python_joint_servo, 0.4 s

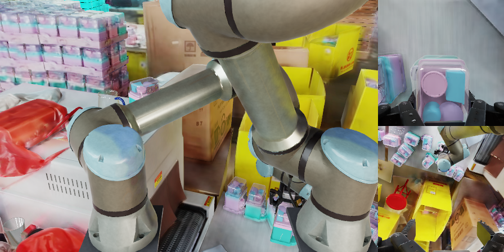R joints 45 -126 110 -96 -71 -40, 378 -293 957, 49 -1 -87, 1 100 -1, 87. L joints 31 -13 77 -154 -90 -41, 469 -282 174, 0 1 -100, 29 96 0, 64. Camera -564 69 1079, 89 2 -45, 3 -100 0
right.servo_j([0.789, -2.204, 1.912, -1.674, -1.236, -0.691])
right.gripper.move(0.087)
left.servo_j([0.547, -0.232, 1.349, -2.695, -1.578, -0.711])
left.gripper.move(0.064)

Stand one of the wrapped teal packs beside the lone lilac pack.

left.servo_j([0.546, -0.098, 1.238, -2.720, -1.579, -0.711])
left.gripper.move(0.024)
